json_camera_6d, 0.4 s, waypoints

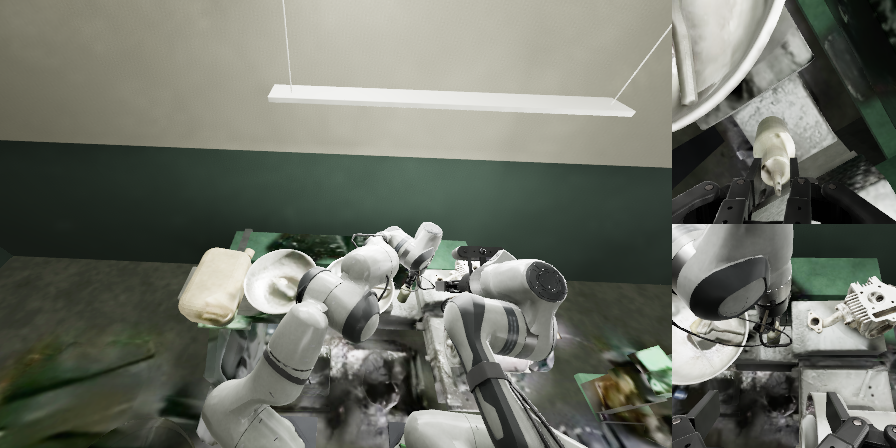R 349 188 781, 0 25 97, 100 3 0, 88. L 322 259 1157, -3 69 72, 55 -59 59, 27. Camera 1088, 2 -69 -72
{"right": {"position": [0.349, 0.188, 0.781], "rotation": [0.034, -0.966, 0.255, 0.999, 0.035, -0.004], "gripper": 0.088}, "left": {"position": [0.322, 0.259, 1.157], "rotation": [-0.833, -0.416, 0.365, 0.553, -0.590, 0.588], "gripper": 0.027}}

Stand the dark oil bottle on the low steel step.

{"right": {"position": [0.349, 0.188, 0.781], "rotation": [0.034, -0.966, 0.255, 0.999, 0.035, -0.004], "gripper": 0.088}, "left": {"position": [0.308, 0.298, 1.176], "rotation": [-0.834, -0.415, 0.364, 0.551, -0.593, 0.587], "gripper": 0.000}}
